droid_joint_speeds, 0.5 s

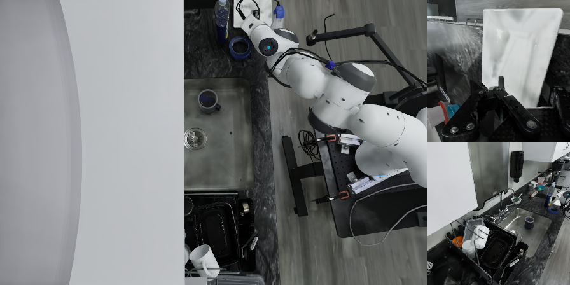R joints -22 71 -46 -92 -7 183 -21, 384 -715 52, -4 -76 -65, 4 65 -76, 55. Camera 667 31 1205, -1 -18 -98, -99 15 -1

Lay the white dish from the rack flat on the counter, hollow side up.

[0.00, 0.00, 0.00, 0.01, 0.01, 0.00, -0.01, 0.38]
